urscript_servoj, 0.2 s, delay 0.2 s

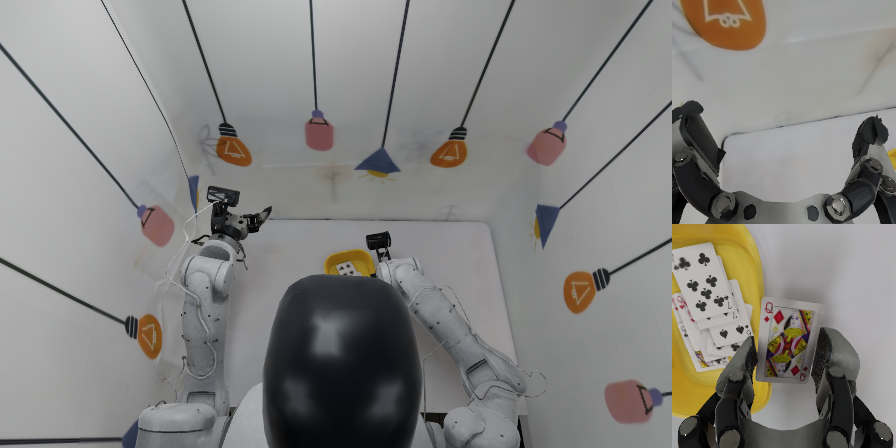R joints -51 -60 45 -99 -59 31 84, 459 -154 95, 37 4 -93, 21 -98 5, 54. L joints 72 -83 -92 -117 76 -6 -54, 557 236 335, 94 -16 -29, -17 -99 -1, 120. Camera 26 -8 1228, 47 1 -88, 3 -100 1
servoj([-0.8840, -1.0529, 0.7886, -1.7345, -1.0311, 0.5417, 1.4639]) # right
rq_move(141) # right
servoj([1.2491, -1.4518, -1.6036, -2.0486, 1.3303, -0.1060, -0.9501]) # left
rq_move(0) # left

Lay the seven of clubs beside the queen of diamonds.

servoj([-1.0350, -0.9534, 0.7788, -1.6970, -1.0051, 0.5754, 1.2067]) # right
rq_move(154) # right
